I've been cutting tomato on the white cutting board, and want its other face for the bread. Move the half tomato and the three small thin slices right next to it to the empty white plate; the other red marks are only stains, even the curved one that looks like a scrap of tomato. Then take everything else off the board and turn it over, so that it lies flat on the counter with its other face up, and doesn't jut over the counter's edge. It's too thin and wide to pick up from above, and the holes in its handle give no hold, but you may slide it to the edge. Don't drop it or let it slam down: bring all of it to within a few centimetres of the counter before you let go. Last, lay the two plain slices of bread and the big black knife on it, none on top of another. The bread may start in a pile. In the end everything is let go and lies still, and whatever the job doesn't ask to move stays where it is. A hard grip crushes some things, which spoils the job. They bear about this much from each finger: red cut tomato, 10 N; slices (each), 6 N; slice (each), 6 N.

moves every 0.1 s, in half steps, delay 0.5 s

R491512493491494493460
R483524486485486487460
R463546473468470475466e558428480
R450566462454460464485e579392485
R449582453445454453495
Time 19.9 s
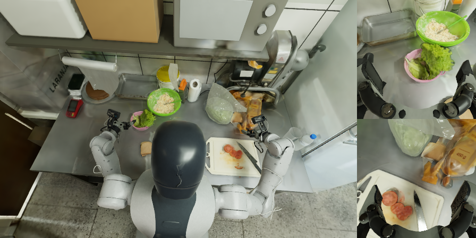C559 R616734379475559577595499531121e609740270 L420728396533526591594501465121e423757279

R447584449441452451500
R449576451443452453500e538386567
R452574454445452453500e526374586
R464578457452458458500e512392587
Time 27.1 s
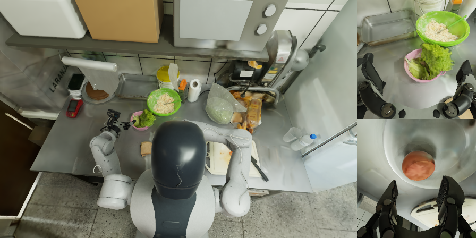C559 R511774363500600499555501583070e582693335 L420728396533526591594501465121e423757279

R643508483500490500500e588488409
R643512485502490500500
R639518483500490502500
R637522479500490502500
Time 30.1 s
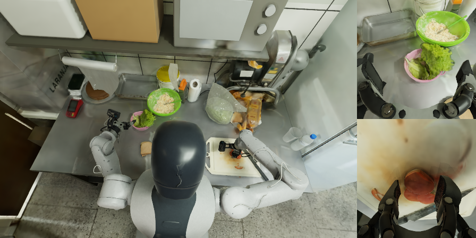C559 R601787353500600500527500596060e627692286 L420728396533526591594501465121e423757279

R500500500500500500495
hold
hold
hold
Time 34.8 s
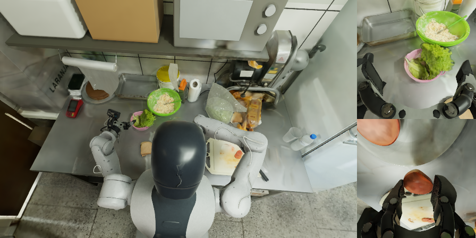C559 R529774371500600500538500592047e592689331 L420728396533526591594501465121e423757279

R460558502
R486542499
R494526497
R498512498500502500513
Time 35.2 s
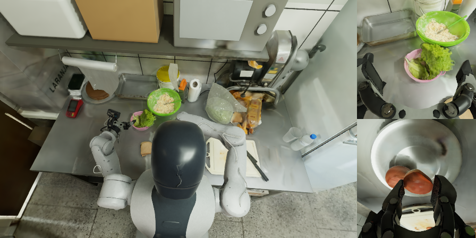C559 R505777377499600500541501591047e571692339 L420728396533526591594501465121e423757279

R498506498500500500513e492488501
R498502500500500500509e492486501
hold
hold
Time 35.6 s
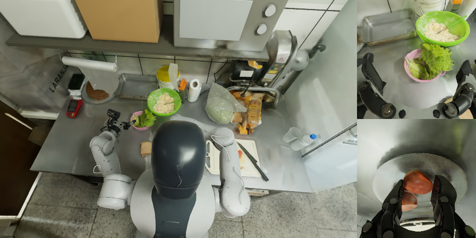C559 R498786378499600499541501591047e561697340 L420728396533526591594501465121e423757279

hold
hold
hold
hold
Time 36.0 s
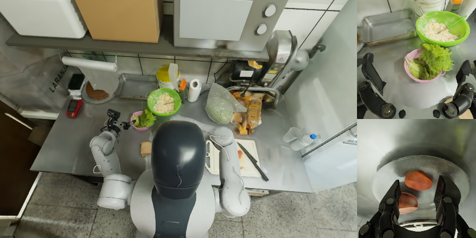C559 R498787378499600499541501591059e560696340 L420728396533526591594501465121e423757279

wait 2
R502488498
R502474498
R528452495502512500500
R551436491502526500500
R591448481500540500494
R616464475500552500494
R636484469500558500500
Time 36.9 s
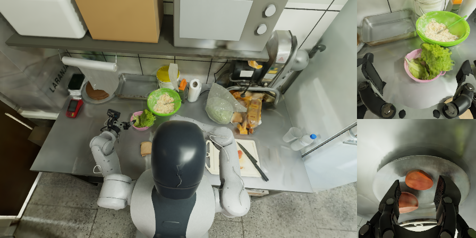C559 R497786378500600499541501591059e561694340 L420728396533526591594501465121e423757279

R638494469500560502500
R641500465500562500500
R639500465500562500500
R637502465500560502500
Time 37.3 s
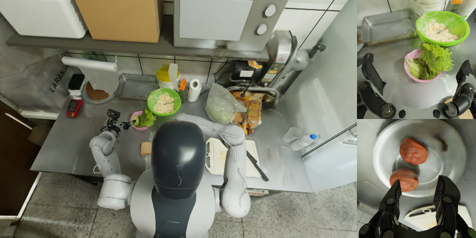C559 R509776374500600500560500580056e574689337 L420728396533526591594501465121e423757279

R637502465498562502500
R637504463498562500500
R637504465500562500500
R635508463500562502500
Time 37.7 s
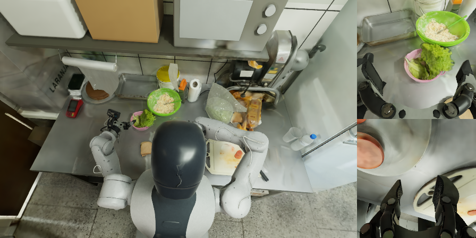C559 R536775368500600500589500546054e598687327 L420728396533526591594501465121e423757279

R635510465500562502500
R635514463500562500500
R637516463500564500500
R623522464500558502500e522524416
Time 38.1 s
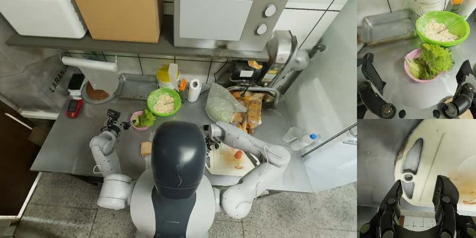C559 R563776361500600500600500504054e616689309 L420728396533526591594501465121e423757279

R609526468500552502500
R572526475498534500500
R541520484498518500500
R514510495
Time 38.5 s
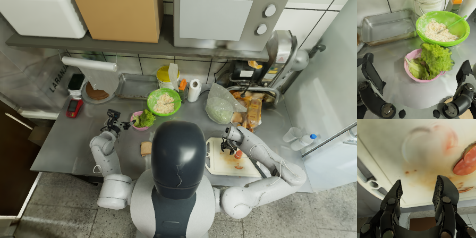C559 R590778354500600500592500462054e626692290 L420728396533526591594501465121e423757279

R506502499
R502500500
hold
hold
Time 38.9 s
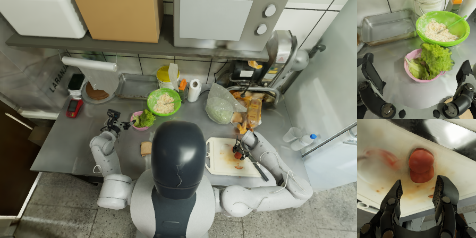C559 R608783349500600500577500436054e628694278 L420728396533526591594501465121e423757279

R500506502500498500500
R500512504
R500516502
R500518500
R498512498500498500480
R498506498500498500480
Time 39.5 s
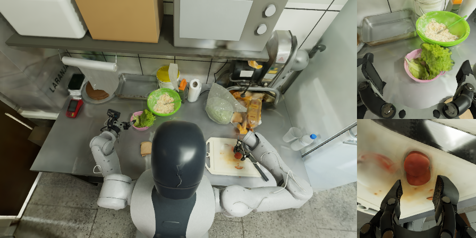C559 R609784349499600500576500435054e628695278 L420728396533526591594501465121e423757279

R498502500500500500488
hold
R498488498
R498472498
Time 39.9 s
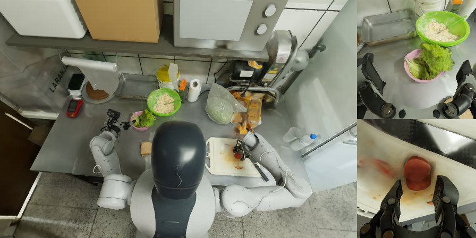C559 R610787350500600500576501435050e628695279 L420728396533526591594501465121e423757279

R500462502
R503462506
R500476504
R500490504
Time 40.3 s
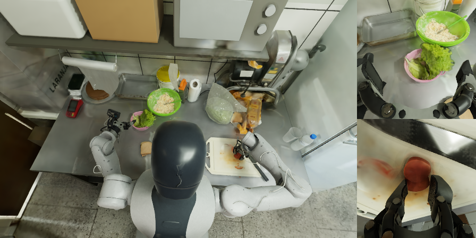C559 R609787349500600500576500435036e628695279 L420728396533526591594501465121e423757279

hold
hold
hold
hold
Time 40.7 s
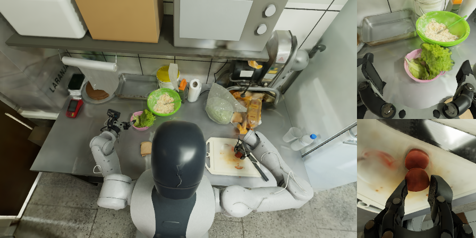C559 R609781349500600500576500435036e628694277 L420728396533526591594501465121e423757279

R488494505500490500500
R475490508500480500500
R441484516500458500500
R420480522500440500500
R404476527500432500500
R402478527500430500500
R400480527500428500500
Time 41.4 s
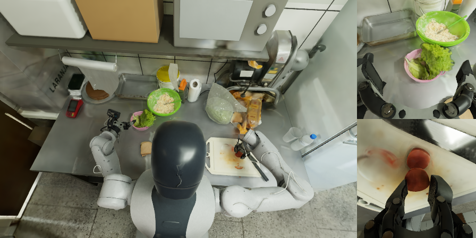C559 R608780350500600500579500439036e628694278 L420728396533526591594501465121e423757279

R402482527500428500500
R402484527502430500500
R402486527502430498500
R400488525500428498500
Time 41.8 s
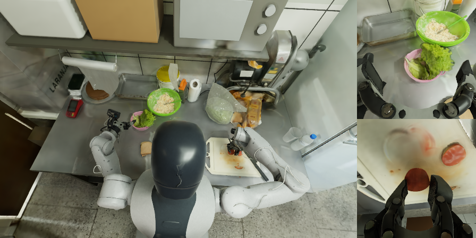C559 R593776354500600500597500476036e626692286 L420728396533526591594501465121e423757279

R400490527500428500500
R402492529500430500500
R402496527500430498500
R400500525500430498500
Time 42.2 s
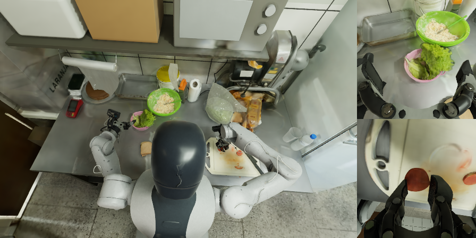C559 R574772359500600500597500526036e621690300 L420728396533526591594501465121e423757279

R400502525500430500500
R400504525500430500500e421482562
R400506525500430500500e415482558
R410512524500436498500
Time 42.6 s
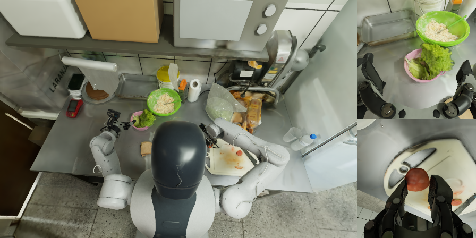C559 R555770365500600500571500571036e612688315 L420728396533526591594501465121e423757279

R416520522502442498500
R441544512500462500500
R462562504498478500500
R488568497498490498500
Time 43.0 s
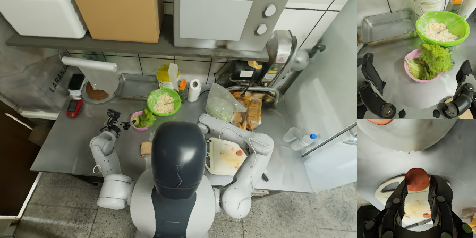C559 R536770370499600500527500596036e598686327 L420728396533526591594501465121e423757279

R493566493
R497546494
R497528494
R498510498498500502518
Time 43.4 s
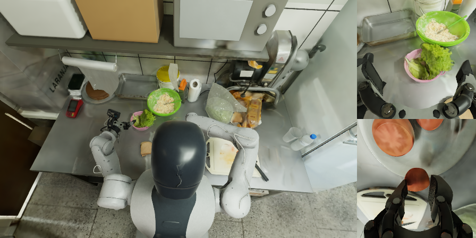C559 R522776375500600501493499600036e585687334 L420728396533526591594501465121e423757279

R498504496498500500518
R500502498500500500512
hold
R498502496
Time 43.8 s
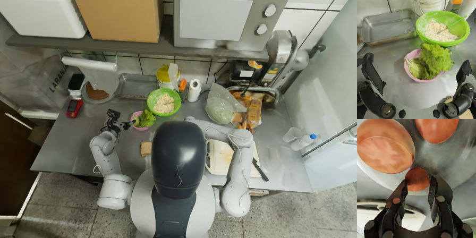C559 R521786375501600501490499599036e582693336 L420728396533526591594501465121e423757279

hold
hold
hold
hold
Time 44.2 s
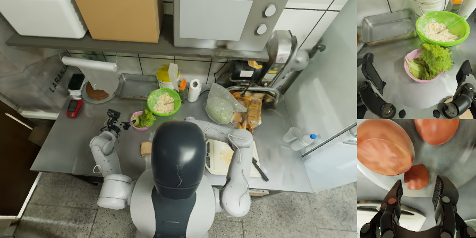C559 R521787375500600501490499599053e582693336 L420728396533526591594501465121e423757279

R502488500
R506476499
R534456495500496500500
R559446490500494500500
R601456485502492500495
R627470478502488500495
R644482470500488500500
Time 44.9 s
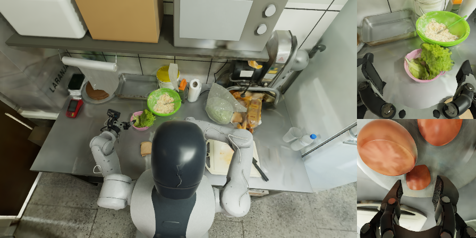C559 R521786374500600500490500599053e583693335 L420728396533526591594501465121e423757279

R644484470500488500500e604508408
R644492470500488500500e595518399
R642498471500490502500
R642504467500490502500
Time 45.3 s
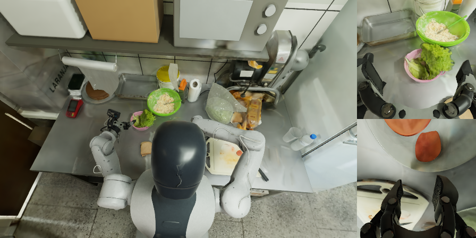C559 R535778371500600500483500599051e595688329 L420728396533526591594501465121e423757279

R646504468500490500500
R658502469502486496500e511398441
R670506468502486496500e518442432
R656514469500488496500
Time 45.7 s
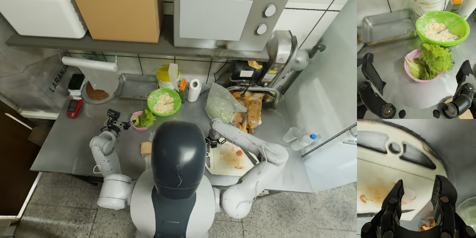C559 R563776365500600500471500596049e614686312 L420728396533526591594501465121e423757279

R630522472500492498500
R577522483
R541518492e493480507
R516508501e487476515
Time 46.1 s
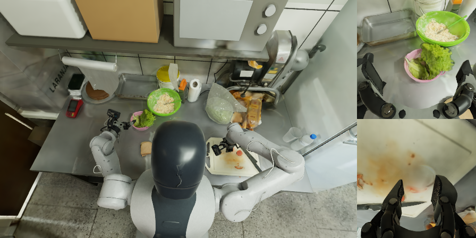C559 R589778359499600500461500592049e620674299 L420728396533526591594501465121e423757279

R512498501
R502494504
R502496504
R502498502
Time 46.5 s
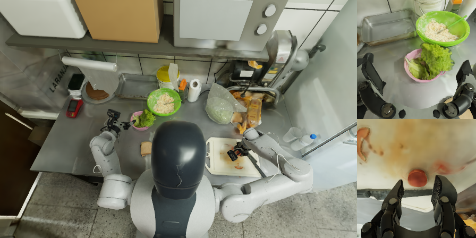C559 R611783354500600500456500590049e623674291 L420728396533526591594501465121e423757279

R502498502
hold
hold
hold
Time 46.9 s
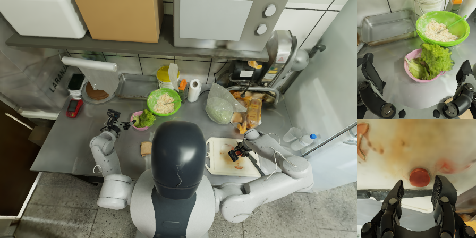C559 R612784354500600500457500590049e622671292 L420728396533526591594501465121e423757279

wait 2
R502502502500498500500
R502506504
R502516504e484482528
R500522502500498500500e479480534
R506518497
R504514496
R500508498500500500484
R500504500500500502484e484482520
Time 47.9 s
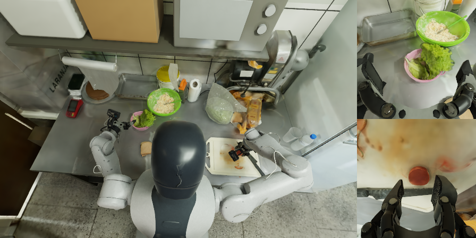C559 R613784355500600500456500590049e621671293 L420728396533526591594501465121e423757279

R498502500500500502490e484482518
hold
R500484500
R500470500
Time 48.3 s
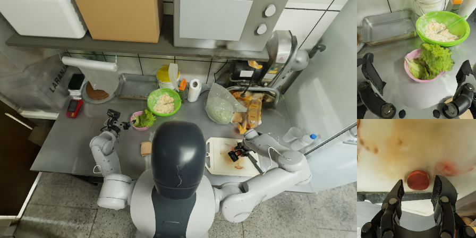C559 R613787355501600500455500589046e619669298 L420728396533526591594501465121e423757279

R498462502
R498462500e482460500
R498478502e482470506
R502490502
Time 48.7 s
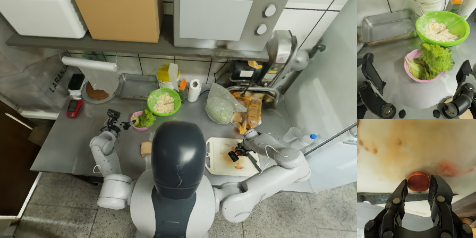C559 R613787355500600500455500589035e617666299 L420728396533526591594501465121e423757279

hold
hold
R480496504500502500500
R463494510500506500500
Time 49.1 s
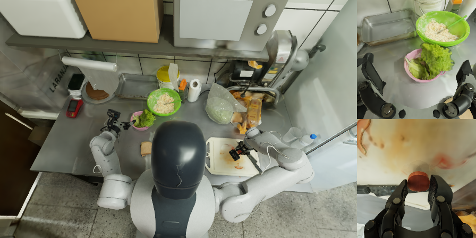C559 R613780355499600500455500589035e616662298 L420728396533526591594501465121e423757279

R420488524500510500500
R388486531500514500500e453476553
R365484535500514502500e436470568
R365486535500514498500
R361492537500516498500
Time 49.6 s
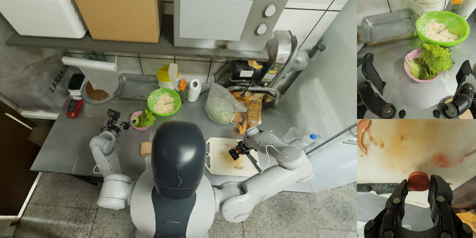C559 R611779355500600500457500590035e614660299 L420728396533526591594501465121e423757279

R361496535498516498500
R363500537500514498500
R361502541500514498500
R361508539500516498500e417526558
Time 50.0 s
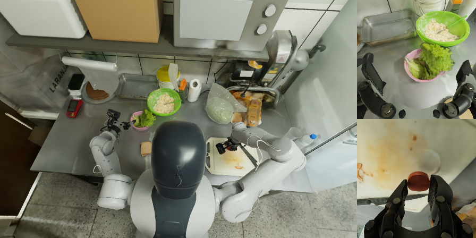C559 R589776362499600501469499595035e606657308 L420728396533526591594501465121e423757279

R359512539502516498500e423538553
R357516535500518502500
R357518535500518500500
R367526535500516500500
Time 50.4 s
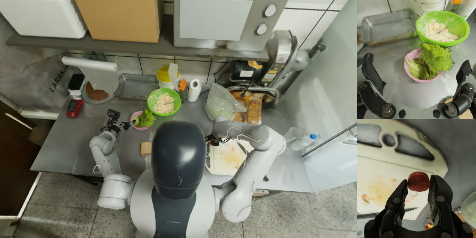C559 R561774369499600500483500599035e589655321 L420728396533526591594501465121e423757279

R372534532500514500500e421572536
R412544522500510500500e446572527
R438550508498506502500
R476538502
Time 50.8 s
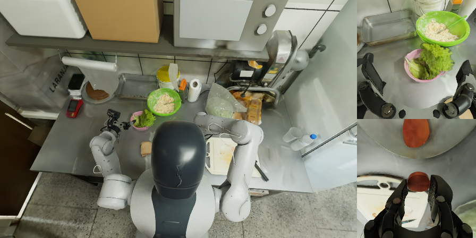C559 R533776377500600500497500600035e572661332 L420728396533526591594501465121e423757279

R490526499
R500512500500502500513
R500506500500502500513
R500502500502500500509
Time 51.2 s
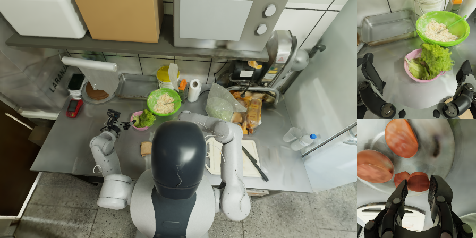C559 R513782383500600500506500600035e558672338 L420728396533526591594501465121e423757279

hold
hold
hold
hold
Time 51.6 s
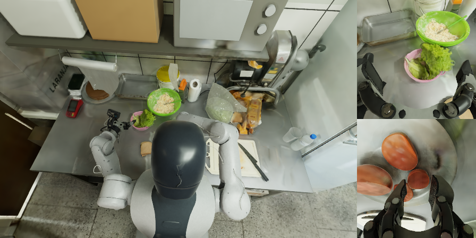C559 R511786383500600500507500600043e555676339 L420728396533526591594501465121e423757279

hold
hold
hold
hold
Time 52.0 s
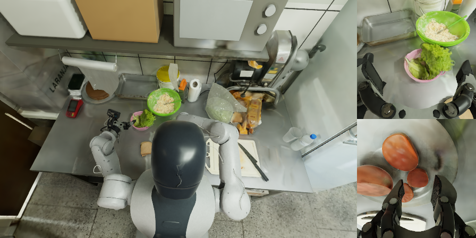C559 R511786383500600500507500600048e556676338 L420728396533526591594501465121e423757279

R502488498
R504476498
R529454489500508500500
R550442479500514500500
R585448468500520500500
R609464458500524500500e611460467
R624482450498526500500e625476460
R622492446498528502500
R624496446500528502500
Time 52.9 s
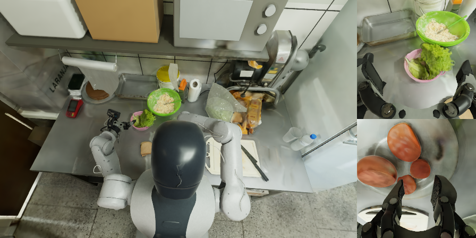C559 R514781381500600500510500599048e560671337 L420728396533526591594501465121e423757279

R626498446500528502500
R624498446500528500500e616508425
R624498448500528500500e615520415
R619500445498530504500
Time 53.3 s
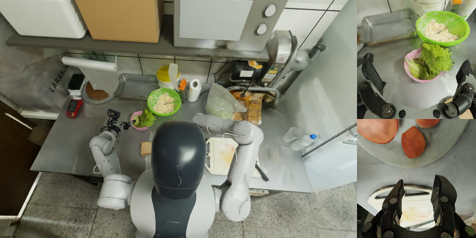C559 R535775372500600500527500596048e579663330 L420728396533526591594501465121e423757279

R622498446500530502500
R622500446500530502500
R620500447500530502500e583554376
R620502447500530502500e576576366
